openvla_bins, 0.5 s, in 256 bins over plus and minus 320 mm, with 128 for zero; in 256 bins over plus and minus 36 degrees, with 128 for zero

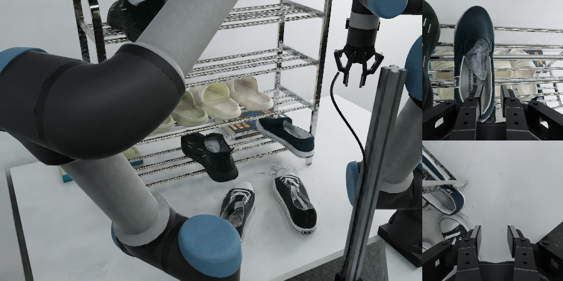R 409 -172 1223, 1 87 50, 96 13 -25, 32. L -14 -357 977, -10 35 93, 93 -31 22, 20. Camera 787, 0 -87 -49

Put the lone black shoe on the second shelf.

122 133 125 139 123 115 96 128 129 129 128 128 128 62
